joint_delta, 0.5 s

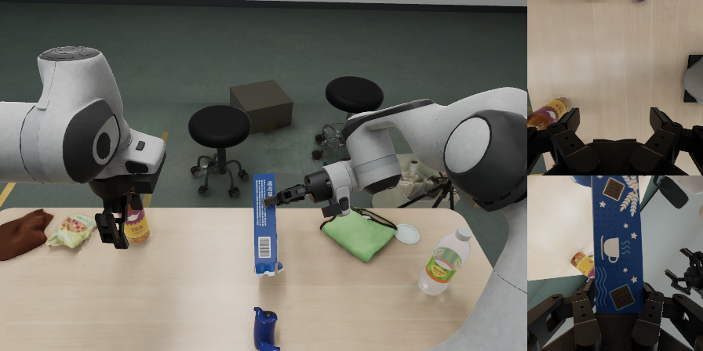R joints -28 37 30 -113 58 101 47, 505 -13 179, -29 94 -18, -61 -4 79, 49. L joints -1 -41 0 -154 -1 112 45, 324 242 302, -2 -2 -100, -100 1 2, 85. Camera -98 5 839, 73 -1 -69, 2 -100 3

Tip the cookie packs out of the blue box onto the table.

R511541464576445435589500
